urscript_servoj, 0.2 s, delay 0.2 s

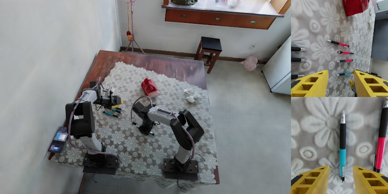R joints 46 97 58 -50 1 -22, 198 -22 44, 2 2 -100, 93 -37 1, 33. L joints 11 96 60 -45 53 0, 330 163 123, 25 -75 -61, 1 -62 78, 36. Camera -190 -15 968, 57 1 -82, 6 -100 3
servoj([0.8097, 1.6915, 1.0132, -0.8661, 0.0136, -0.3781]) # right
rq_move(165) # right
servoj([0.1999, 1.6796, 1.0512, -0.7919, 0.9171, -0.0066]) # left
rq_move(158) # left

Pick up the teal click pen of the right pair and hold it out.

servoj([0.7994, 1.7509, 0.9881, -0.8158, 0.0129, -0.3815]) # right
rq_move(164) # right
rq_move(159) # left
